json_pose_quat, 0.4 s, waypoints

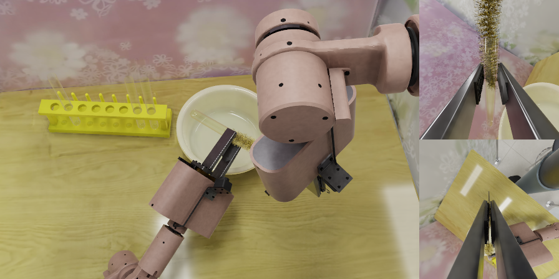R 291 -130 335, -9 -27 -96, -62 77 -16, 2. L 436 -26 224, 73 -61 31, -17 -61 -78, 20. Camera 66 49 951, 46 -4 -89, -8 -100 0
{"right": {"position": [0.291, -0.130, 0.335], "rotation": [0.086, 0.320, -0.936, 0.116], "gripper": 0.002}, "left": {"position": [0.436, -0.026, 0.224], "rotation": [0.109, -0.397, 0.431, -0.803], "gripper": 0.020}}

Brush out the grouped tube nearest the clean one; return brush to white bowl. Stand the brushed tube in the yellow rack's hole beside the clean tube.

{"right": {"position": [0.343, -0.093, 0.295], "rotation": [0.092, 0.316, -0.937, 0.118], "gripper": 0.000}, "left": {"position": [0.437, -0.026, 0.226], "rotation": [0.109, -0.398, 0.427, -0.805], "gripper": 0.007}}
